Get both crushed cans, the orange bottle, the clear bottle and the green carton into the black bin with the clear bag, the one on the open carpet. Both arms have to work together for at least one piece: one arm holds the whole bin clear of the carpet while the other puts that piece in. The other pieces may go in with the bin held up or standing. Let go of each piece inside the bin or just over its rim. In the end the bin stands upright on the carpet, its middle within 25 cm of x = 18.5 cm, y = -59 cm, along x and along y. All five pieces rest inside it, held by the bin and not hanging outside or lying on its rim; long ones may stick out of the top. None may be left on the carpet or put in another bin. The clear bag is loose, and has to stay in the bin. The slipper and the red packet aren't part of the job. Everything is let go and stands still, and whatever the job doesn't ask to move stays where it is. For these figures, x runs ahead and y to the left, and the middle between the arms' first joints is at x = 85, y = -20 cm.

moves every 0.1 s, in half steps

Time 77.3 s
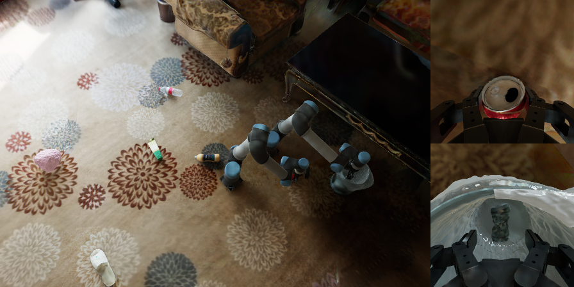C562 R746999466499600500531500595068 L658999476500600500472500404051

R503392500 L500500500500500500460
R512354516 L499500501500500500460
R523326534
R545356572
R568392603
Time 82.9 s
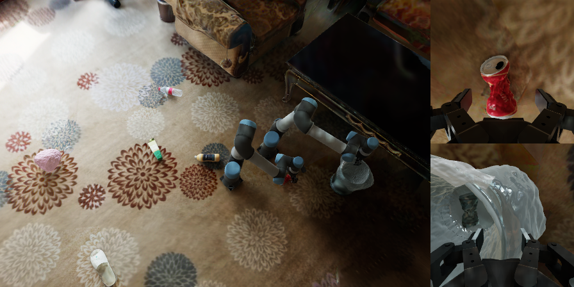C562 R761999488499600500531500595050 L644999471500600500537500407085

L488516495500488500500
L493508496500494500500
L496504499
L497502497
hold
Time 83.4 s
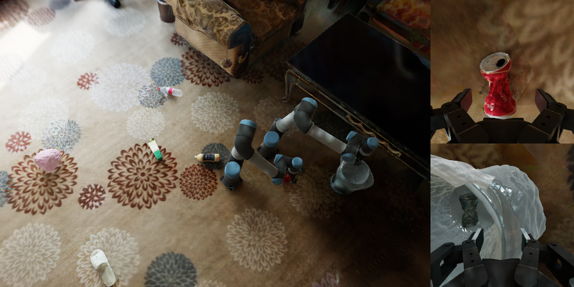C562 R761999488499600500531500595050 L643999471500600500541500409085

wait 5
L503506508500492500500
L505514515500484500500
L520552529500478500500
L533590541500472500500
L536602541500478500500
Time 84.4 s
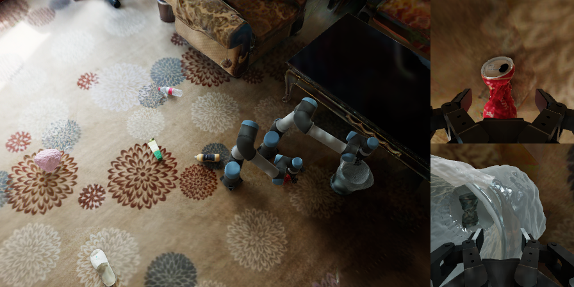C562 R761999488499600500531500595050 L644999473500600500548500412085

L536600538500484500500
L525574529500490500500
L515548519
L509528511
L505514507
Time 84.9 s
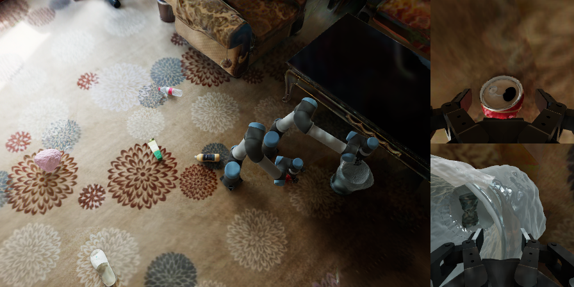C562 R761999488499600500531500595050 L648999476500600500552500415085

L503508506
L502504504
L502502504
hold
hold
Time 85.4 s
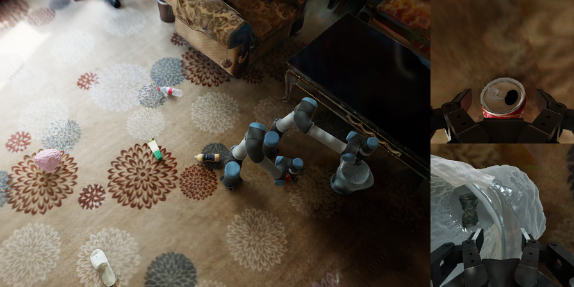C562 R761999488499600500531500595050 L648999477500600500553500415085

hold
L503498500500500500460
L501498499500500500460
L500498500500500500460
hold
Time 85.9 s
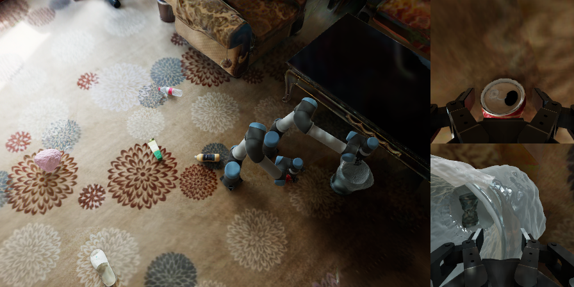C562 R761999488499600500531500595050 L648999477500600500553500415071

L500498500500500500460
L500498500500500500460
L500498500500500500460
L500498500500500500460
L500498500500500500460
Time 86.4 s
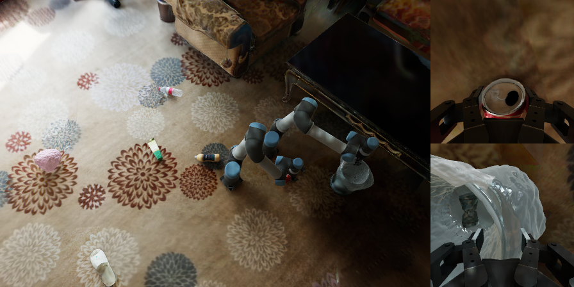C562 R761999488499600500531500595050 L648999477500600500553500415051

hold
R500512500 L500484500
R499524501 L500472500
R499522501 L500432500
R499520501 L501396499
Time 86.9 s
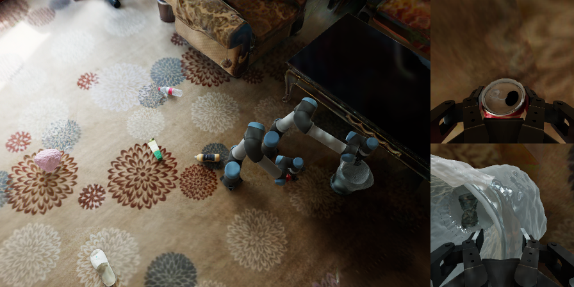C562 R761999488499600500531500595050 L648999477500600500553500415050

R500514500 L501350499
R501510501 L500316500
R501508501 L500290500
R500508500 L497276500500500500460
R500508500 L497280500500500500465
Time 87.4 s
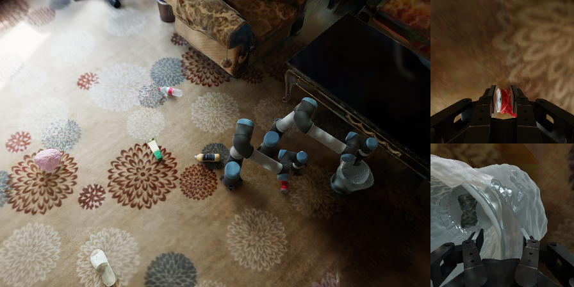C562 R761999488500600500531500595050 L649999477500600500553500415016

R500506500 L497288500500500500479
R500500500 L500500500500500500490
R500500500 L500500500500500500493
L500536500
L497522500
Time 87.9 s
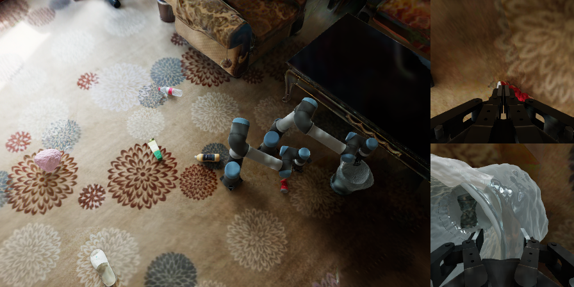C562 R761999488499600500531500595050 L649999477500600500553500415002

L497512500
L497508500
L499508501
L499506501
L499510499500506500540
L496510496500512500540
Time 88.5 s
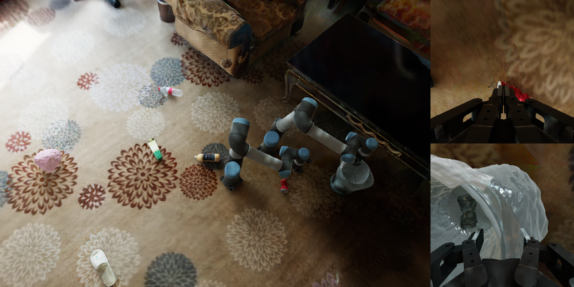C562 R761999488499600500531500595050 L649999477500600500553500415002

L494516489500528500540
L489522482500544500540
L485530475500564500540
L482536470500578500540
L480538465500588500540
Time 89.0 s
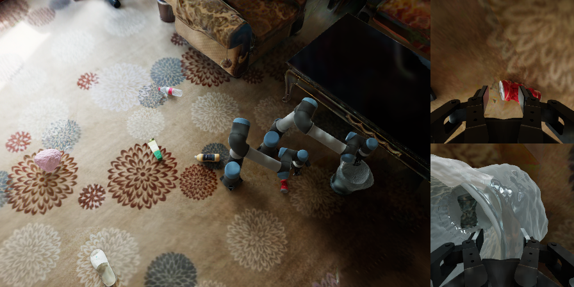C562 R761999488499600500531500595050 L647999475500600500531500405044

L480540463500594500540
L479540461500598500540
L479542461500598500530
L477542460500600500516
L477544460500600500506
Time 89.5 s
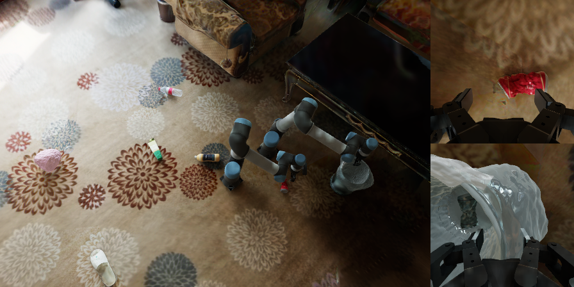C562 R761999488499600500531500595050 L644999470500600500481500402084

L477544460500600500500
L476544461500600500500
L476544461500598500500
L477544463500598500500
L479544461500598500500
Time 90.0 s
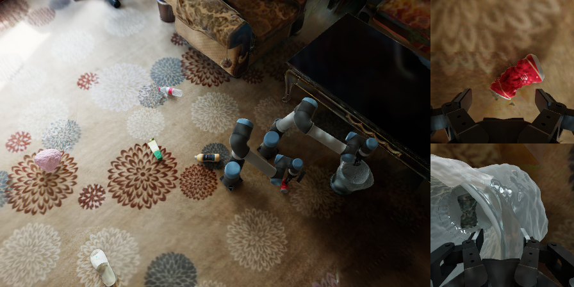C562 R761999488499600500531500595050 L641999464500600500439500421085

L479544461500600500500
L479542461500596500500
L479540464500592500500
L480536468500580500500
L485532472500568500500
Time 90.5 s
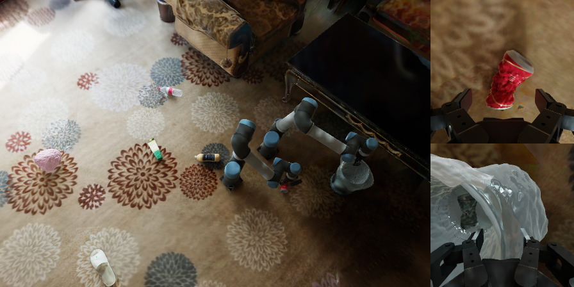C562 R761999488499600500531500595050 L638999459500600500407500462085

L488524478500552500500
L491518483500538500500
L494512489500524500500
L497506492500514500500
L497504494500508500500
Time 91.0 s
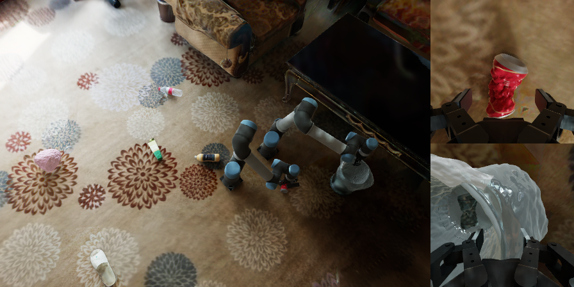C562 R761999488499600500531500595050 L636999457500600500402500480085

L498502496
L498502496
hold
hold
hold
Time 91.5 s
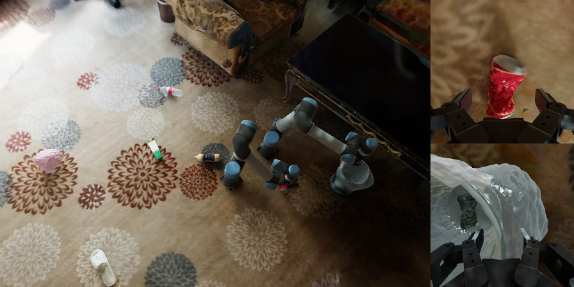C562 R761999488499600500531500595050 L636999456500600500402500482085

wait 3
L500500500500506500500
L500500500500510500500
L500504500500526500500
L497508500500540500500
L497526494500556500500
L494540489500568500500
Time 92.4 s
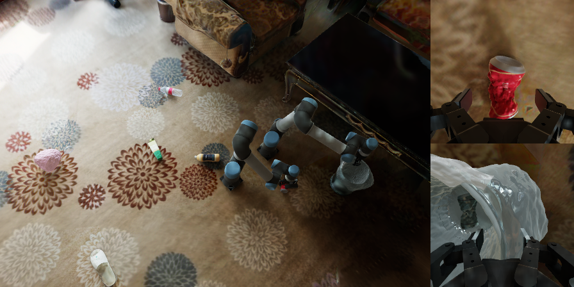C562 R761999488499600500531500595050 L636999456500600500400500497085

L492566476500554500500
L491586465500540500500
L493582466500522500500
L493572469500512500500
L495550479
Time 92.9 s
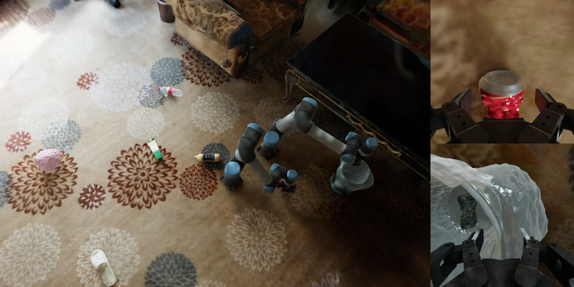C562 R761999488499600500531500595050 L635999452500600500401500517085

L497530486
L498516493
L500508497
hold
hold
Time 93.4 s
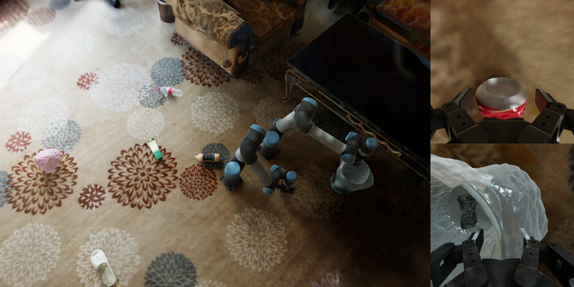C562 R761999488499600500531500595050 L635999450500600500402500518085

hold
hold
hold
L500498500500500500460
L500498500500500500460
L500498500500500500460
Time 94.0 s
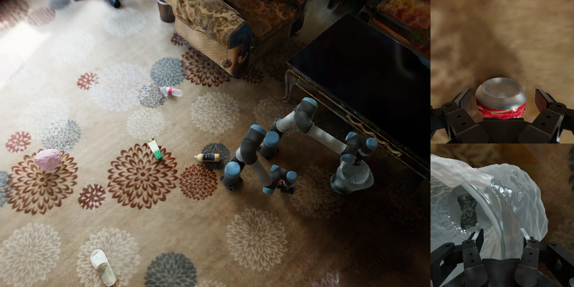C562 R761999488499600500531500595050 L635999450500600500402500518081

hold
L500498500500500500460
L500498500500500500460
L500498500500500500460
L500498500501500499460
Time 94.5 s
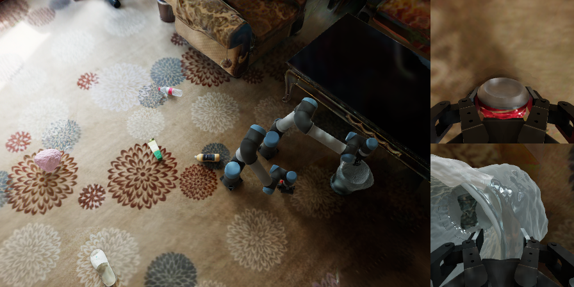C562 R761999488499600500531500595050 L634999450500600500402500518057

L501498499501500499460
hold
hold
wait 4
R500502500 L499486501
R500504500 L499472501
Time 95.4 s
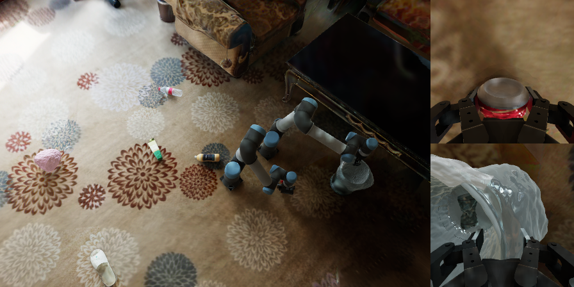C562 R761999488499600500531500595050 L634999450500600501402500518057

L499432501
L500396500
L501350499
L501314499
L501288499
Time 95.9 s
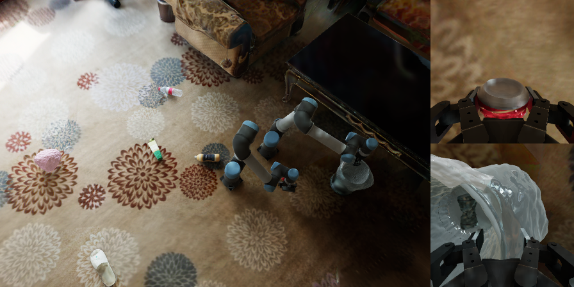C562 R761999488499600500531500595050 L634999450500600501402500518057

L500274500
L500276500
L499284501
L499312501
L499336501
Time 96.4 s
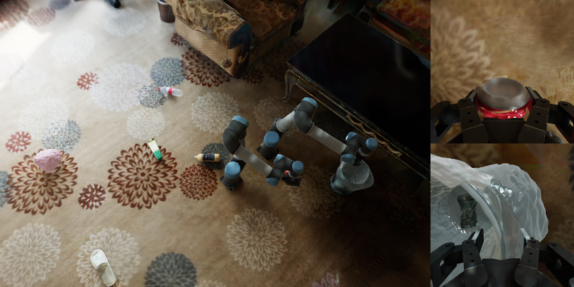C562 R761999488499600500531500595050 L635999450500600501402500518057

L499376501
L500406500
L500440500
L500464500
L501478499
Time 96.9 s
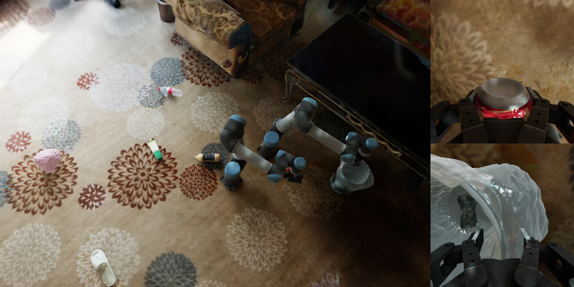C562 R761999488499600500531500595050 L634999450500600501402500518057

L503488500
L503492500
L503494500
L501496499
hold
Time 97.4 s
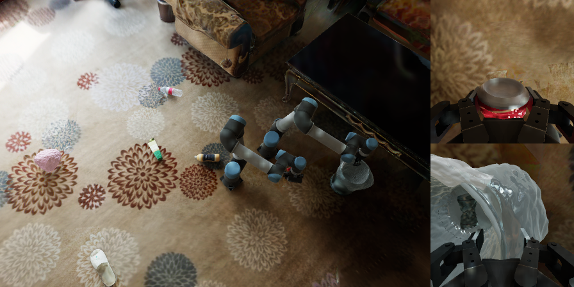C562 R761999488499600500531500595050 L634999450500600501402500518057

hold
R500498500500500500460
R500498500500500500460
R500498500500500500460
hold
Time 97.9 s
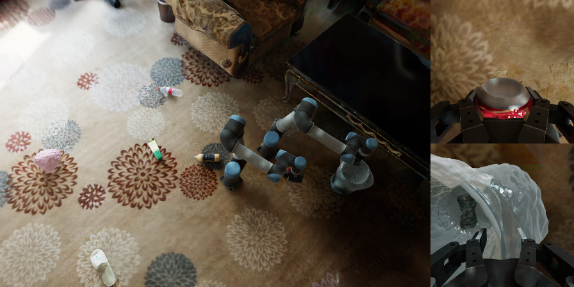C562 R761999488499600500531500595034 L635999450500600501402500518057

R500498500500500500460
R500498500500500500473
R500498500499500499488
R501498499499500499490
R500498500499500499492
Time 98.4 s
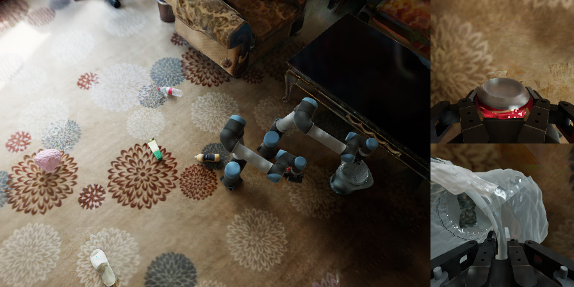C562 R761999488499600500531501595008 L635999450500600501402500518057

R500498500500500500492
R499498501500500500493
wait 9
R501488499 L507496501
R501476499 L514492502500504500490
R492444503501498499493 L533480503501510501490
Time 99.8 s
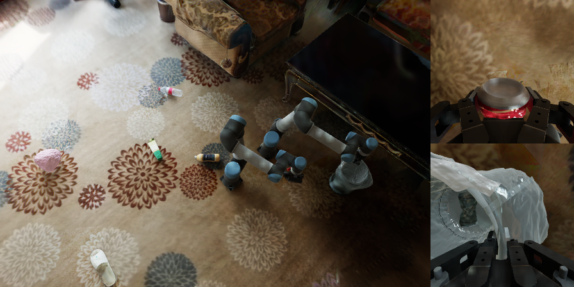C562 R761999488499600500531501595007 L635999450500600501402500518057

R482414505501496499493 L551466504501514501490
R439418520500486497493 L578448507503522503490
R397430533499476499493 L601434508504528504490
R359452544499468499493 L621422510506534505490
R332474552499462499493 L635412510507538507490
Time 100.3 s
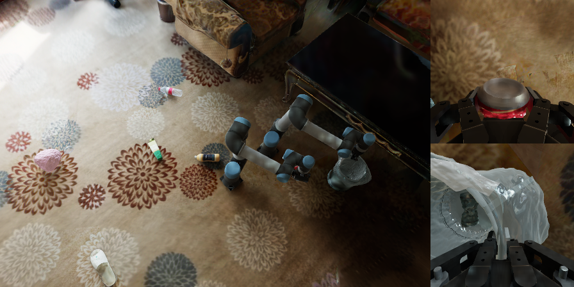C562 R750999493500600500523500597007 L647999450498600503405498530057

R318488556500458500493 L643408512506542508490
R313496559499456499493 L649404512506544508490
R310502559499456499493 L651406519506544508490
R310504559499456499493 L652406523506544508490
R320504557499458499493 L652414539506546508490
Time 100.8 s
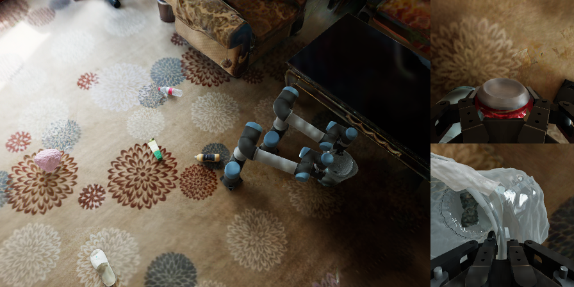C562 R722999502500600500500500600007 L669997452495600507414492550057

R328504554499460499493 L649420553506548511490
R351504547500466500493 L639438579506548511490
R370504541500470500493 L630452603506548511490
R402504530500478500493 L614484621506546511490
R427502520500484500493 L602510634505544510490
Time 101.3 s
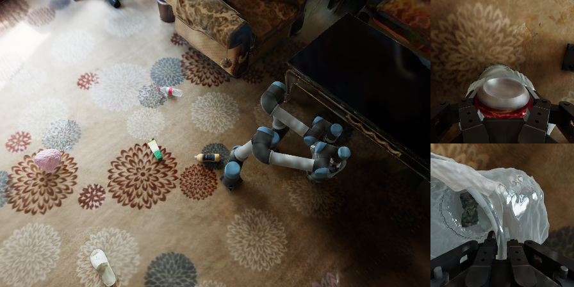C562 R701999509500600500484500599007 L688988461492599511428487568057

R454502512500490500493 L577550617503534508490
R473502505 L554584595502526507490
R486500501 L531600567502516504490
R494500497 L516608545500508503490
L505600529
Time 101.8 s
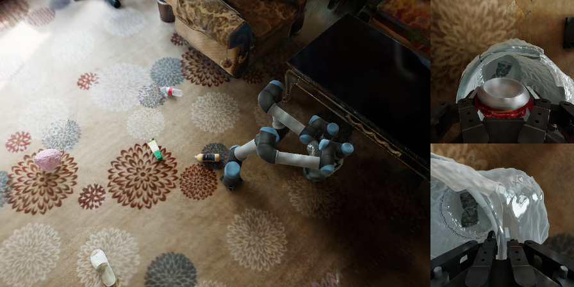C562 R696999511500600500479500598007 L697999476490599513440483578057

L501588520
L498566514
L496546510
L496526507
L497512506
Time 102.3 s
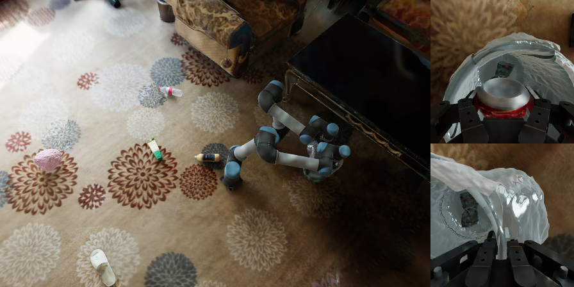C562 R696999510500600500479500598007 L697999477489598513440483578057

L497502506
L497496506
L497494506
L499494504
L499494504
L499494504
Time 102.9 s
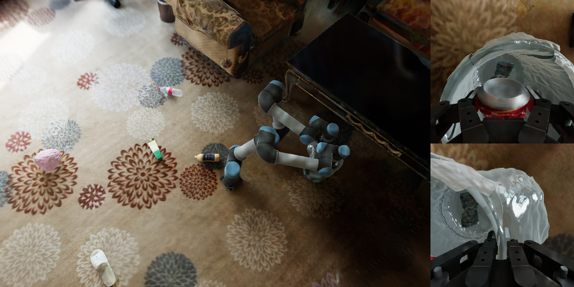C562 R696999510500600500479500598007 L697999478489599513440483578057

L500496503
hold
hold
hold
hold
L501500499500500500515
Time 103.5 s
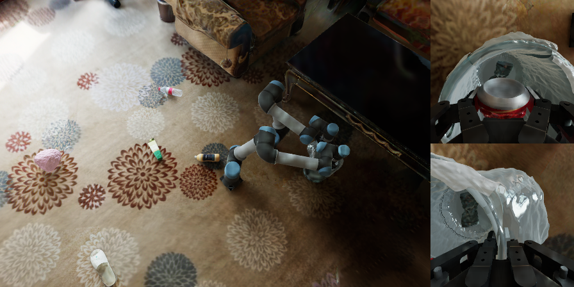C562 R696999510500600500479500598007 L697999478489599513440483578057

L501500499500500500515
L501500499500500500515
L501500499500500500515
L501486499500500500515
L503474497
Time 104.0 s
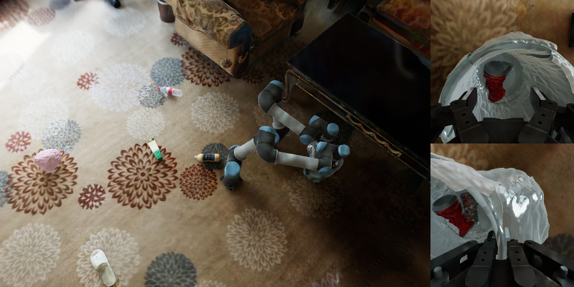C562 R696999510500600500479500598007 L697999478490599513440483578072

L487442482500504500500
L470414467
L422410437496512499500
L380412412493516499500
L344434392491522498500
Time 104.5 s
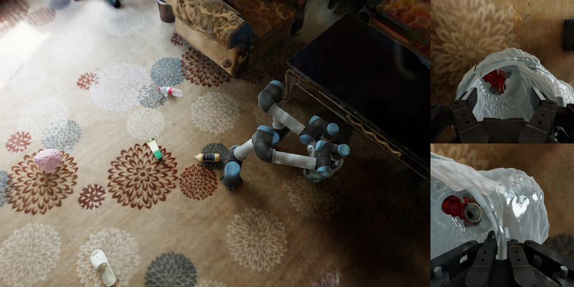C562 R696999510500600500479500598007 L690999472490599513443484581072

L318456382489524498500
L304480377489526498500
L297496376489526498500
L292508374489526498500
L291516376490528496500
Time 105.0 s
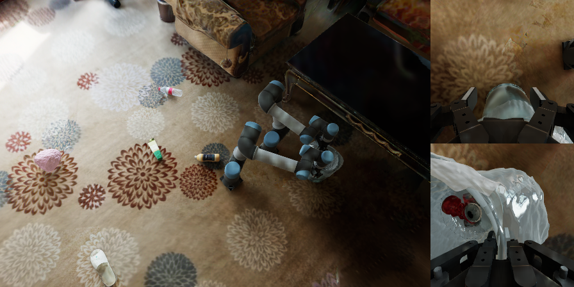C562 R696999510500600500479500598007 L661995454493599508454490588072

L290522377490528496500
L290526377490528496500
L290530380490528496500
L290532380490526496500
L291532381490526496500
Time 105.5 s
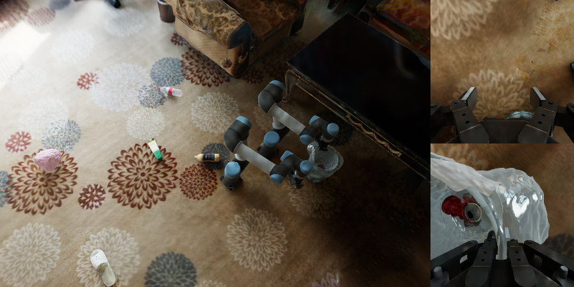C562 R696999510500600500479500598007 L630998435496600504467495594072

L290532383490526496500
L288532384490526496500
L288532384490528496500
L287532386490528496500
L287532389491528495500
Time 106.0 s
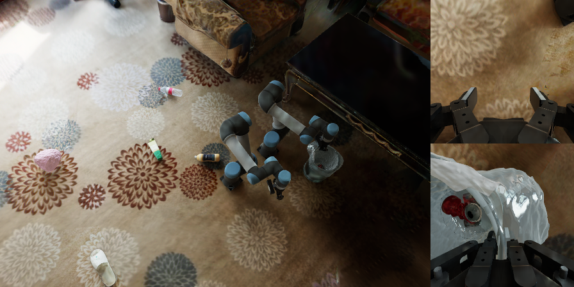C562 R696999510500600500479500598007 L599999417499600499480501598072

L285534392491528495500
L285534394490526493500
R500500508 L282534400490526493500
R501498517499502499493 L281534405490526493500
R503498544499504499493 L276532416493528493500
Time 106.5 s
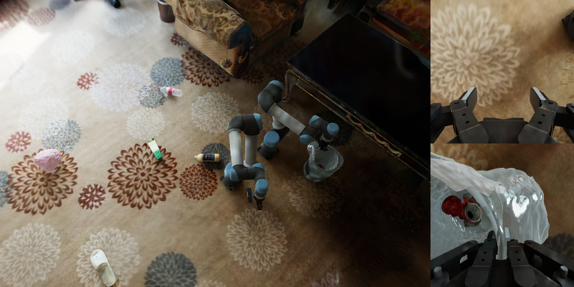C562 R696999511500600500480500598007 L567999400502600494494506600072

R506496565497508497493 L272532426493528493500
R506496600497512497493 L268534447493528493500
R507494629496516496493 L264534465491528492500
R501492658496518496493 L263534489491528492500
R495492683495522493493 L261534509491528492500
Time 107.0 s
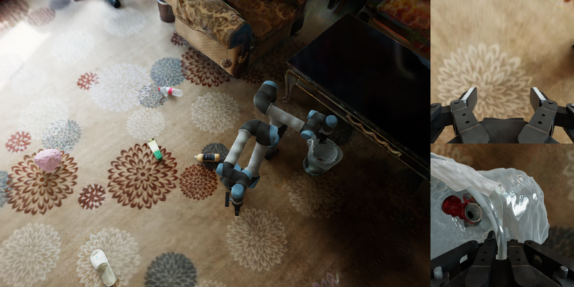C562 R697999526502600498486502599007 L532999392505599489508510599072

R481492698495524493493 L264534533493528490500
R469492705495526493493 L267534549493528490500
R455494706494526492493 L274534572493528490500
R442494705494526492493 L279534590493528490500
R428496700495526490493 L291534612494528489500
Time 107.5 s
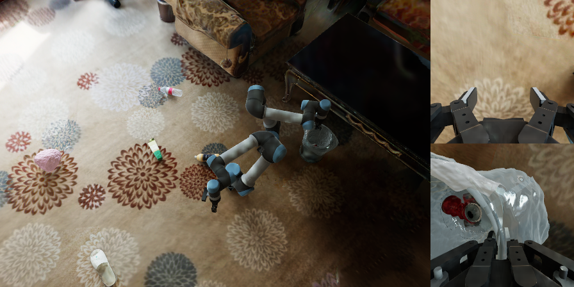C562 R693999557505600495499505600007 L497999399508598484523513596072

R415496696495526490493 L300534629494528489500
R402498690495526490493 L315536648494528489500
R392498686495526490493 L329536663492528488500
R380500678495526490493 L340538677492528488500
R373500674497526492493 L349540685492526488500
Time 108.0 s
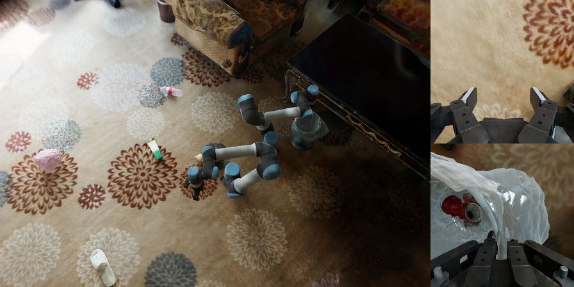C562 R678999586509599491513507599007 L469999421510597480537515592072

R364500666497526492493 L355542687492526488500
R357500659497526492493 L357544689495526487500
R346502649495526490493 L358548690495526487500
R339502643495526490493 L358552690495526487500
R330502629495526490493 L357556689495526487500
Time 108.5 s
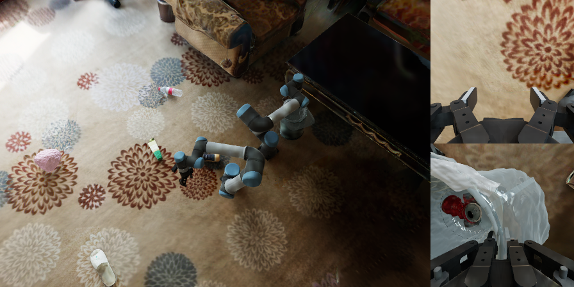C562 R657999610512599488527508596007 L447999448514596475550515585072

R322502619497526489493 L357560689495526487500
R313502606497526489493 L355562687495526487500
R307502594497526489493 L355564687495526487500
R302502579497528489493 L355566687495526487500
R298500567497528489493 L356568686495526487500
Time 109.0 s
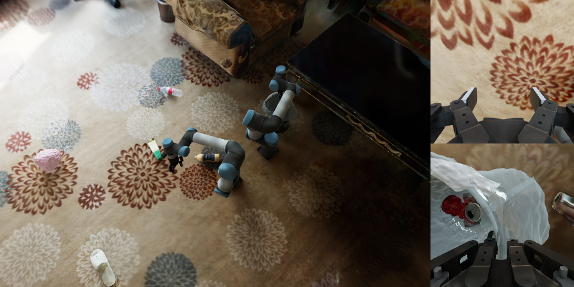C562 R629999626516598485540508591007 L425999475516594471562513577072

R293500551498528487493 L356570686497526486500
R288502539498526487493 L355572684497526486500
R286502523498526487493 L355574684497526486500
R285502512498526487493 L355574684497524486500
R285502498498524487493 L356574683495524485500
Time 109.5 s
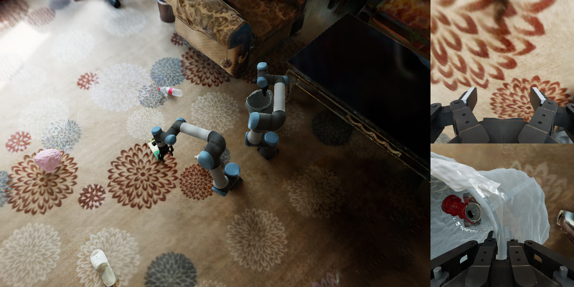C562 R601999632519596482552505585007 L405999500518593467572510569072

R284502489498524487493 L356576683496524483500
R291502482497524489493 L358576682496524483500
R300502479497522489493 L358576682496526483500
R319502478498520490493 L364572674498524485500
R335502479498518490493 L371570667498524485500
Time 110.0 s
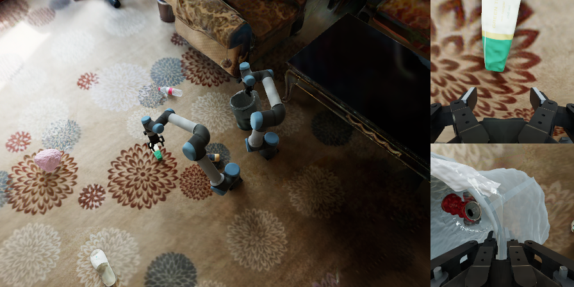C562 R567999630523595479563502578007 L380999529522590462581505558072

R363504480498514493493 L389562645498520487500
R385504484498512493493 L406554626498518487500
R413504488498510496493 L430544596498512490500
R436504490498508496493 L451534571498510493500
R460502493 L471524547498506496500
